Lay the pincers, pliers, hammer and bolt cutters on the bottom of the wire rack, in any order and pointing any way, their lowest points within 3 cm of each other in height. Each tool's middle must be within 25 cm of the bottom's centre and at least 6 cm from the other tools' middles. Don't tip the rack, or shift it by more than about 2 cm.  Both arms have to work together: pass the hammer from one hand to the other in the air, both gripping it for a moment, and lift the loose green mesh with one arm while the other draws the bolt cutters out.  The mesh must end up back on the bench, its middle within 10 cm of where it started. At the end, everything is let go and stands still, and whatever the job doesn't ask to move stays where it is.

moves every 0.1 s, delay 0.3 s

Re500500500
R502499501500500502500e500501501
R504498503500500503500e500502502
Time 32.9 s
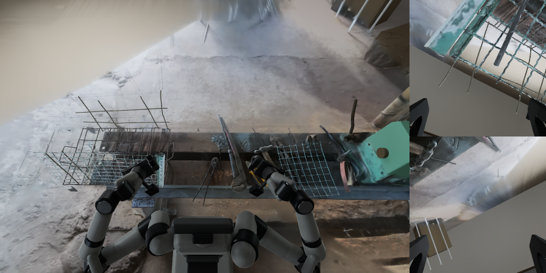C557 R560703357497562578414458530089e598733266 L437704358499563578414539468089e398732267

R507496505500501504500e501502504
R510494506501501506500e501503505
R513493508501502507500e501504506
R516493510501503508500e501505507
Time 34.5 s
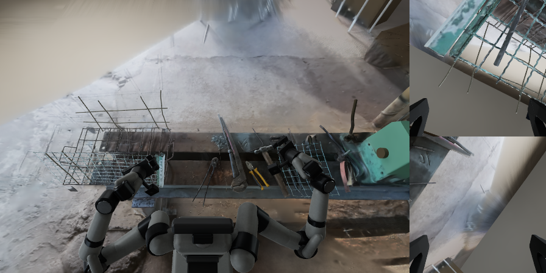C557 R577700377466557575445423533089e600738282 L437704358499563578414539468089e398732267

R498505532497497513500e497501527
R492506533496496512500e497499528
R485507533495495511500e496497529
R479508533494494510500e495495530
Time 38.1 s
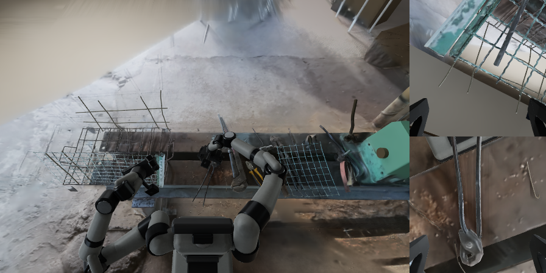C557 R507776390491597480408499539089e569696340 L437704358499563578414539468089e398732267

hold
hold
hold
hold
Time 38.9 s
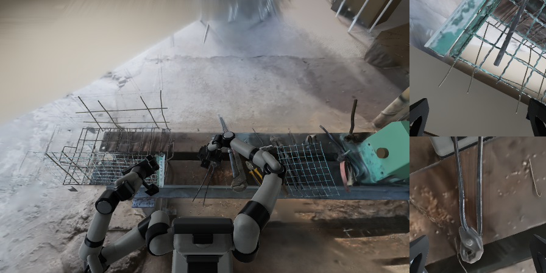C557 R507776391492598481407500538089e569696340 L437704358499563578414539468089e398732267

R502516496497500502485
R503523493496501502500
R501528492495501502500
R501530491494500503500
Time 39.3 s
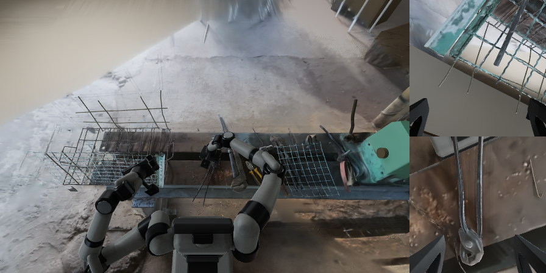C557 R507778390492598480407501538060e568697340 L437704358499563578414539468089e398732267

R501531490494500503500
R501528492495500503500
R499517495497500502500
R498514497
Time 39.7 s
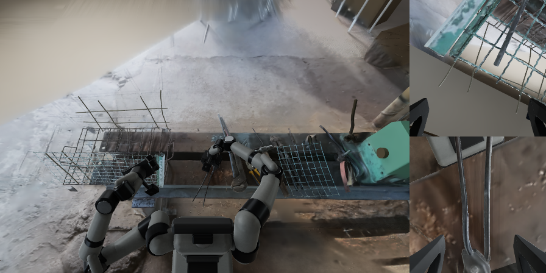C557 R509789387490596473408501538060e568703341 L437704358499563578414539468089e398732267

R499513499499500502500
R500513499
R500513498
R498509499
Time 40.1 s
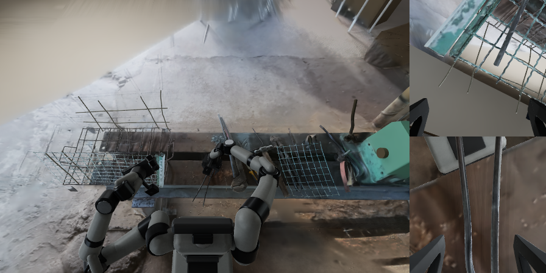C557 R509796385489595469408502538060e567709342 L437704358499563578414539468089e398732267

R498508500
R499508501
R499507500
R499507500
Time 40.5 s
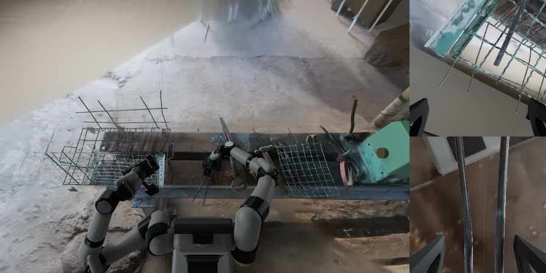C557 R509801385489594469408502538060e566712342 L437704358499563578414539468089e398732267

R499506500
R499504500
R499504500
R499504500
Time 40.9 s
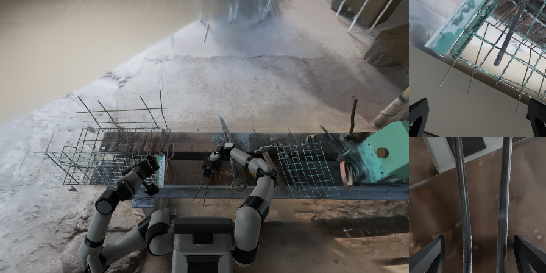C557 R509803385489594469407501538060e565713342 L437704358499563578414539468089e398732267

R499504499
R499503499
R499503499
R499504499
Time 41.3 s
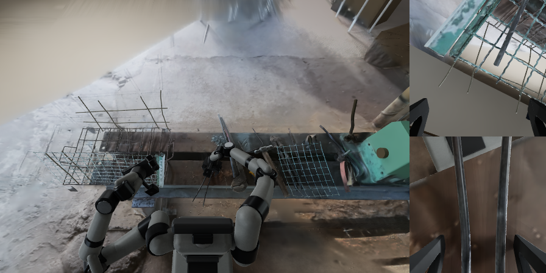C557 R509803385488594469407501538060e565713343 L437704358499563578414539468089e398732267

R499504499
R500501499
R499498499
R499498499499501501460
R499499500499501501460
R499499499499501501460
R499499499499500501465
R499499499499500501465
R499499499499501501465
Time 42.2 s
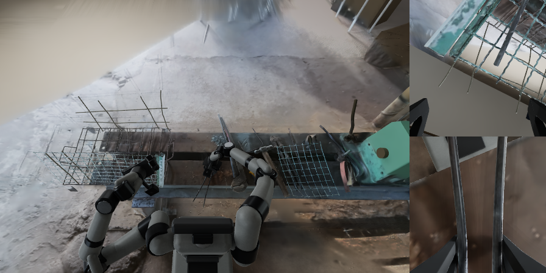C557 R509803385488594469407501538035e565713343 L437704358499563578414539468089e398732267

R499494499
R500489499
R498477499
R495465502
R489459509500505503490
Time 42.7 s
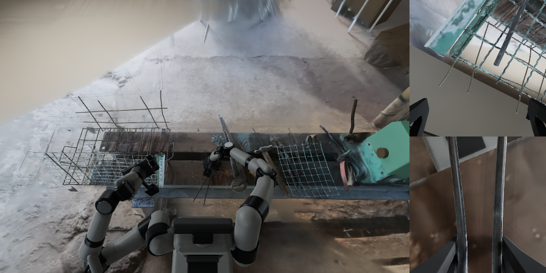C557 R509803385489594469407502538035e565713342 L437704358499563578414539468089e398732267

R486461512499509503490
R480469517498514504490
R475475521498517505490
R472480523497518505490
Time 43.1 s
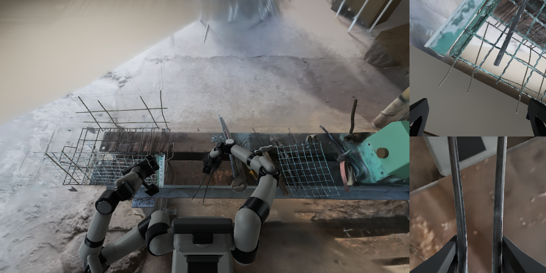C557 R508793386488594468409503541035e567708342 L437704358499563578414539468089e398732267

R469482523496518506490
R468482524497519506490
R469483523497519506490
R467484520497518506490
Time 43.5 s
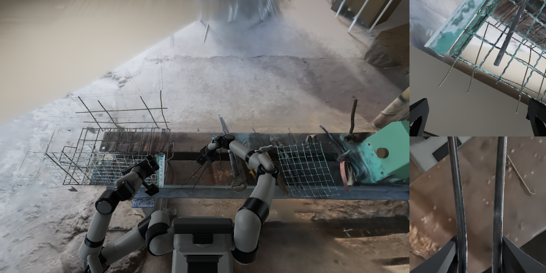C557 R502786395478593470422502562035e564706343 L437704358499563578414539468089e398732267

R466484519497517506490
R462487511497514506490
R460488506497512507490
R458491499497510507490
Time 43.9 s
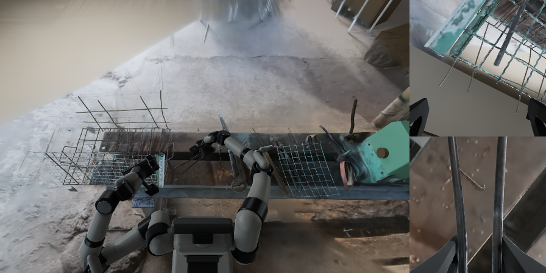C557 R492782404467591474441502581035e559707346 L437704358499563578414539468089e398732267

R457492496498509506490
R458493494498509505490
R456493490497507506490
R455494489497507506490
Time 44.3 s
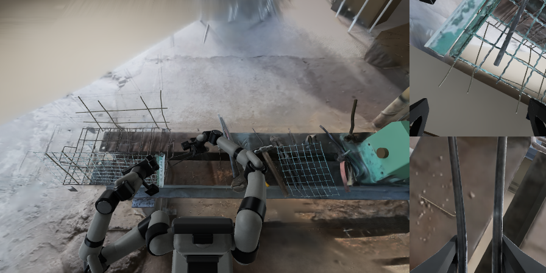C557 R480781406459588478456502590035e553708348 L437704358499563578414539468089e398732267

R455495490497507506490
R455493491497507506490
R455492491497508506490
R457493493497508505490
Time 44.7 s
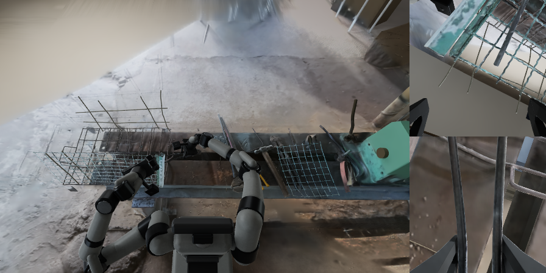C557 R466781404453586481467503594036e547710349 L437704358499563578414539468089e398732267

R459495492497507505490
R459497490496505505490
R459498488496504505490
R459500486496503504490
